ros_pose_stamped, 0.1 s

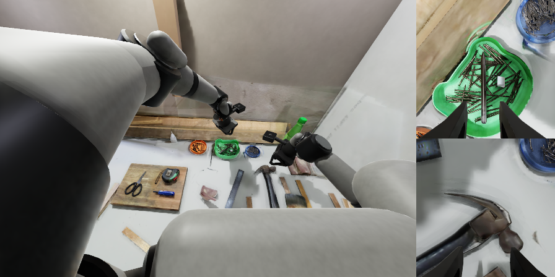R 420 -223 109, 20 25 -95, 79 -62 0, 34. L 560 -39 150, 25 -34 -90, -81 -58 -1, 24. Base. Camera 65 62 612, 70 0 -72, 0 -100 0
right_pose: {position: {x: 0.4205, y: -0.2229, z: 0.1087}, orientation: {x: -0.887, y: -0.432, z: -0.145, w: 0.068}}
right_gripper: {position: 0.0341}
left_pose: {position: {x: 0.5603, y: -0.0388, z: 0.1495}, orientation: {x: 0.868, y: -0.446, z: 0.196, w: 0.098}}
left_gripper: {position: 0.0242}
base: {forward: 0.0000, left: 0.0000, turn_left: 0.000}

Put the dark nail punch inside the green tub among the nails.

right_pose: {position: {x: 0.4207, y: -0.2230, z: 0.1087}, orientation: {x: -0.887, y: -0.432, z: -0.146, w: 0.067}}
right_gripper: {position: 0.0351}
left_pose: {position: {x: 0.5605, y: -0.0402, z: 0.1544}, orientation: {x: 0.867, y: -0.446, z: 0.197, w: 0.102}}
left_gripper: {position: 0.0254}
